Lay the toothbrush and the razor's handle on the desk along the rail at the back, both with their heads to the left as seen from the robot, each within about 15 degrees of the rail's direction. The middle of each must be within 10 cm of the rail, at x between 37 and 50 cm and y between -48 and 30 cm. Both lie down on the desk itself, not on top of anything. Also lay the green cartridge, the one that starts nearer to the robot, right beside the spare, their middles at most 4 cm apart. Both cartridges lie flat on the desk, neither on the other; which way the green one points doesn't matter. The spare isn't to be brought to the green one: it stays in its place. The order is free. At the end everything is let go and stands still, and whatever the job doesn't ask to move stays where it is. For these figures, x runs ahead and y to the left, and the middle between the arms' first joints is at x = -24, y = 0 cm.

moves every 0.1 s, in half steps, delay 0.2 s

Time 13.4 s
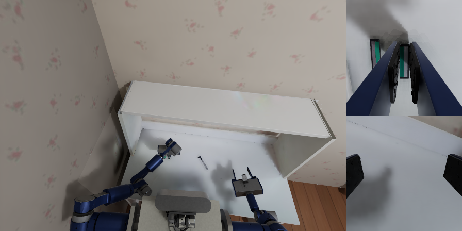C551 R615778362507538592596473503087e619757220 L496806401500598520600501497009e455740328

hold
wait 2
L496502502
L492506504
L494508502
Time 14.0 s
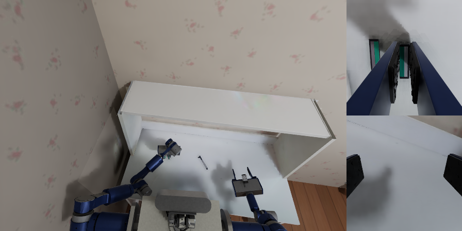C551 R615778362507538592596473503087e619757220 L496807401499598520600501497009e455740328

L498506500
L500504500500498500514
L500500500500498500509
hold
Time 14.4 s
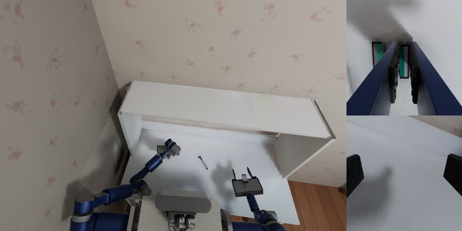C551 R615778362507538592596473503087e619757220 L495808402499598520600501497016e455741328

hold
hold
hold
hold
